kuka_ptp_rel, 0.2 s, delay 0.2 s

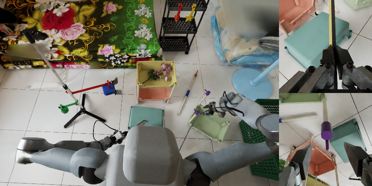R joints -95 -41 19 96 -106 2 38, 426 -408 393, 18 30 -94, -87 49 -1, 52. L joints 29 -12 75 -120 -34 -16 -19, 272 110 268, 55 -67 -50, -79 -61 -6, 5. Camera -48 40 1535, 45 1 -89, 6 -100 2

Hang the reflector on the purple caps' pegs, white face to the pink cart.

R: PTP_REL {A1 6.67, A2 0.15, A3 -5.83, A4 5.36, A5 -1.35, A6 -0.14, A7 -1.26}
L: PTP_REL {A1 -0.64, A2 -1.47, A3 -0.52, A4 1.01, A5 -5.73, A6 -0.42, A7 4.41}
L: GRIP(0.0)
